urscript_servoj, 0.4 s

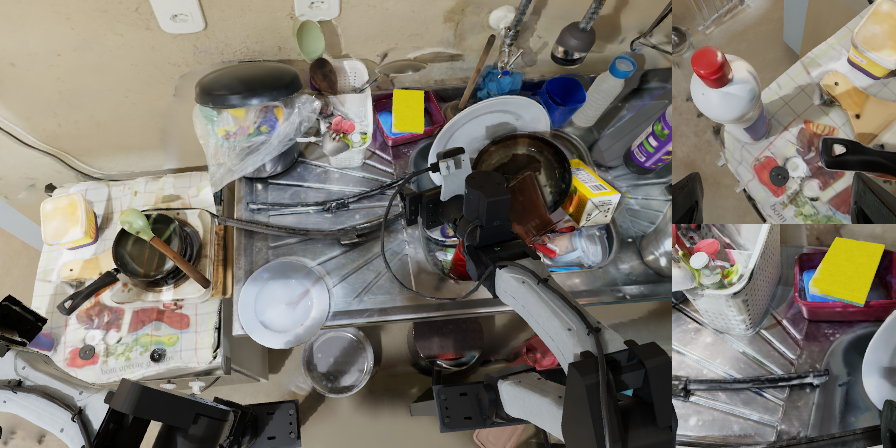R joints 8 76 37 10 -10 0, 386 -147 149, 83 29 -48, 29 -95 -9, 97. L joints 67 81 61 -28 11 14, 181 577 177, 44 53 -72, 75 -66 -2, 70. Camera 3 46 884, 40 -2 -92, -9 -100 -1
servoj([0.1341, 1.3327, 0.6498, 0.1701, -0.1786, 0.0046]) # right
rq_move(3) # right
servoj([1.1713, 1.4054, 1.0681, -0.4906, 0.2003, 0.2505]) # left
rq_move(73) # left

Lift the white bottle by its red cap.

servoj([0.0281, 1.1384, 0.4902, 0.2275, -0.5029, -0.1100]) # right
rq_move(1) # right
servoj([1.2337, 1.5282, 1.0572, -0.2700, 0.1788, 0.1596]) # left
rq_move(75) # left
